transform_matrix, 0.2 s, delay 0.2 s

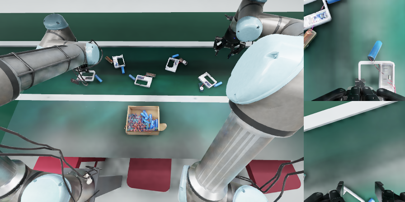R 663 -355 117, 0 0 -100, -29 -96 0, 60. L 583 381 54, 0 0 -100, -100 1 0, 2. Camera 79 -25 766, 42 4 -91, 5 -100 -2
right matrix: 0.958 -0.285 -0.002 0.663 -0.285 -0.958 0.000 -0.355 -0.001 0.001 -1.000 0.117; gripper: 0.060
left matrix: -0.010 -1.000 -0.002 0.583 -1.000 0.010 0.004 0.381 -0.004 0.002 -1.000 0.054; gripper: 0.002

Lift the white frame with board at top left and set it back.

left matrix: -0.012 -1.000 0.001 0.584 -1.000 0.012 0.005 0.381 -0.005 -0.001 -1.000 0.062; gripper: 0.000
